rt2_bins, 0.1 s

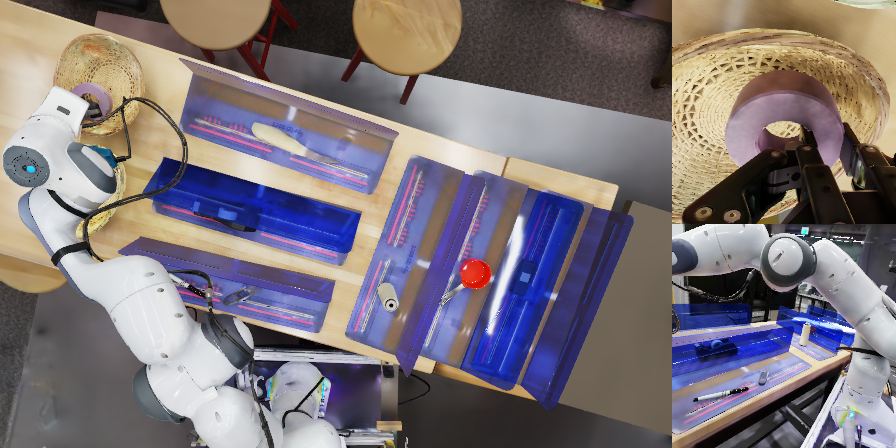R 755 470 69, 39 24 -89, -19 96 18, 23. Camera 650 -110 1101, -16 0 -99, 0 -100 0

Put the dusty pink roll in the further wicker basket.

0 128 128 127 128 128 128 255
